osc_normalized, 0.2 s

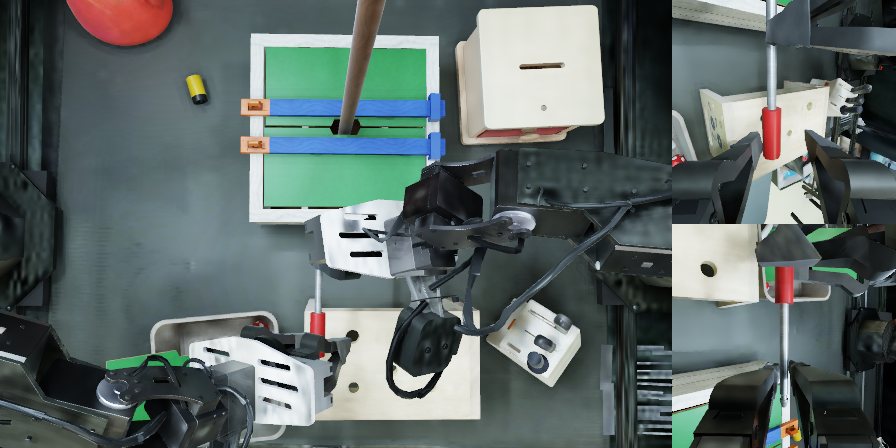R -20 1 210, -26 57 -78, 1 81 59, 7. L -107 0 209, 2 -63 -77, 1 -77 63, 37. Camera -2 3 701, 3 -3 -100, 0 -100 3

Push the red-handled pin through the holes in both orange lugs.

[0.000, 0.000, 0.000, 0.000, 0.000, 0.000, 1.00, 0.000, 0.000, 0.000, 0.000, 0.000, 0.000, -0.17]
